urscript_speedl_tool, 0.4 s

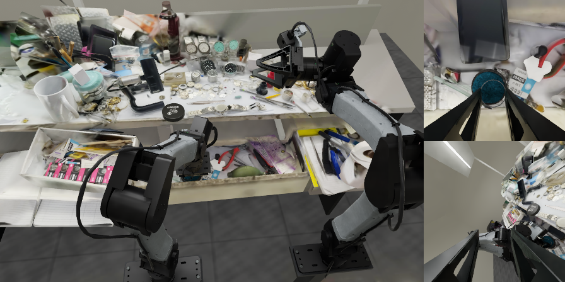R 118 419 577, -100 -3 1, -3 88 48, 55. L -60 770 512, -5 94 33, 100 2 9, 41. Camera 812, 0 77 64, 100 0 0

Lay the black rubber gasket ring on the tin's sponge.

speedl(in_tool([0.000, 0.000, 0.000, 0.00, 0.00, 0.00]), a=5) # right
rq_move(114) # right
speedl(in_tool([-0.001, -0.016, 0.007, 0.00, -0.01, -0.01]), a=5) # left
rq_move(154) # left
